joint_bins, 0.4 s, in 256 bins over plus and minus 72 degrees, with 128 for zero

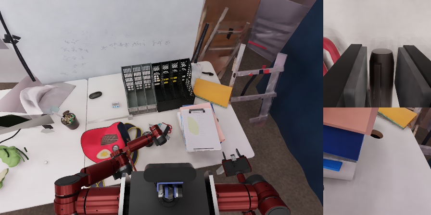R joints 52 -91 78 116 -51 -14 -153, 291 -438 161, 94 0 -35, 11 -95 30, 78. L joints -125 -123 148 -38 -13 64 60, 464 -18 42, 19 -27 -94, -82 48 -30, 18. Camera -82 33 1311, 54 -2 -84, -3 -100 1

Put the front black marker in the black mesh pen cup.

128 128 128 128 128 128 128 253 141 143 115 65 134 140 93 19
